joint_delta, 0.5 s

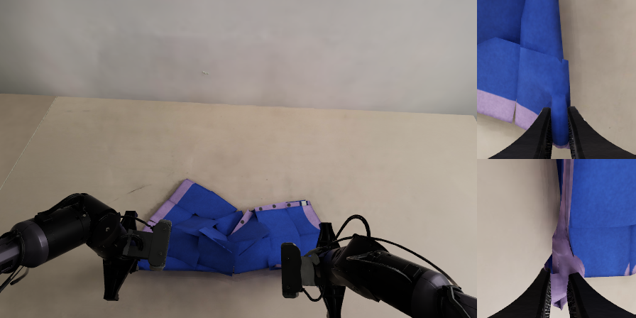R joints 36 79 -33 -13 38 -40, 189 -167 80, 23 0 -97, 97 4 23, 11. L joints -28 79 -35 1 50 62, 176 218 79, 0 0 -100, -100 -5 0, 12. Camera 9 -12 708, 58 4 -81, 7 -100 0

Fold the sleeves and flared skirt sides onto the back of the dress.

R467528460540529433489 L498503504498500501488
